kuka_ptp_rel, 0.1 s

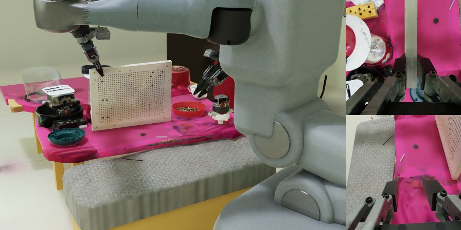R joints 18 6 -71 134 64 -26 -16, 332 -83 133, 29 68 -67, 92 -40 0, 34. L joints -35 -41 61 -80 -24 3 81, 540 159 213, 2 -44 -90, -88 41 -22, 14. Camera -518 908 488, 66 -68 -31, -72 -70 -1

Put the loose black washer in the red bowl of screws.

L: PTP_REL {A1 -1.64, A2 -1.00, A3 2.52, A4 1.12, A5 -1.40, A6 -0.45, A7 -0.23}
L: GRIP(0.0)
